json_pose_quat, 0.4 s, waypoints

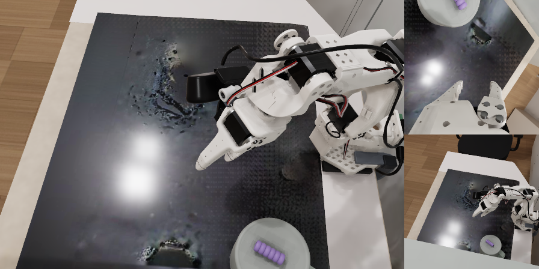R 196 100 153, 39 21 -90, 75 49 44, 39. Camera 210 260 526, 3 -45 -89, -100 -6 0
{"arm": {"position": [0.196, 0.100, 0.153], "rotation": [0.127, 0.468, 0.854, 0.190], "gripper": 0.039}}

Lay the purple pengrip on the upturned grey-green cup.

{"arm": {"position": [0.197, 0.097, 0.154], "gripper": 0.040}}
